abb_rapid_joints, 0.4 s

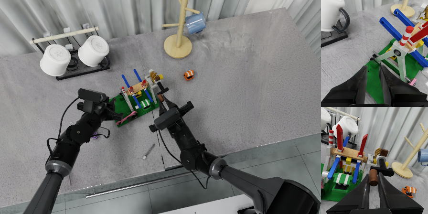R joints 37 101 -52 38 -44 -43, 435 -65 124, 96 24 -15, 27 -91 32, 13. L joints -19 102 -74 -50 16 51, 481 117 99, 71 -39 -59, -48 -88 1, 18. Camera 141 -2 759, 39 -7 -92, -20 -98 -1
T_ROB_R: MoveAbsJ [36.7,100.9,-52.4,38.2,-43.8,-42.8], vmax, fine, tool0;
T_ROB_R: g_MoveTo 12.8;
T_ROB_L: MoveAbsJ [-18.8,102.5,-74.0,-49.8,15.5,51.4], vmax, fine, tool0;
T_ROB_L: g_MoveTo 18.0;

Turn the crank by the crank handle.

T_ROB_R: MoveAbsJ [33.1,96.6,-53.6,37.8,-38.1,-45.4], vmax, fine, tool0;
T_ROB_R: g_MoveTo 0.0;
T_ROB_L: g_MoveTo 17.5;
